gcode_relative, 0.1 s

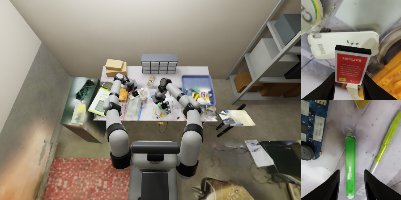R 469 -35 41, 0 1 -100, -43 90 1, 33. L 574 181 55, 8 -2 -100, -47 88 -5, 36. Camera -122 11 1205, 46 1 -89, 1 -100 -1

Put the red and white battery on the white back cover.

T1 G91 G1 X-0.7 Y-1.2 Z-1.1 A-0.3 B0.0 C0.1 S34.4
T2 G91 G1 X0.3 Y0.0 Z0.2 A0.0 B0.0 C0.0 S23.6
